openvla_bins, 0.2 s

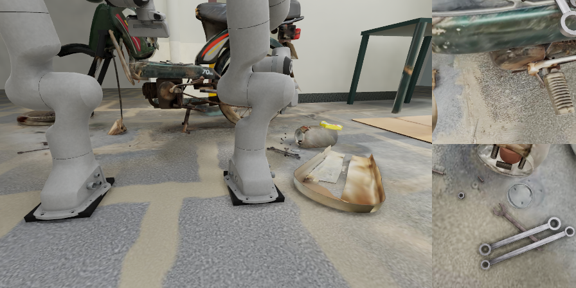R 318 -164 974, 10 91 39, 39 32 -86, 28. L -336 -517 1012, -3 79 61, 100 4 -1, 16. Camera 403, 0 -94 -35

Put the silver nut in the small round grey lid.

134 132 129 128 132 130 97 115 136 114 128 129 128 59
